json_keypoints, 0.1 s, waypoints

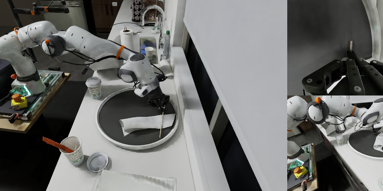R 881 -154 38, 41 -2 -91, 91 -4 41, 3. Camera 865 -895 755, -10 76 -64, 99 13 0
{"arm": {"points": [832.2, -151.5, 147.4, 870.8, -153.1, 33.2, 891.3, -154.0, 42.4]}}

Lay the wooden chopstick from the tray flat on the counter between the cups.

{"arm": {"points": [815.8, -149.8, 207.4, 855.5, -151.2, 93.8, 873.8, -152.0, 101.9]}}
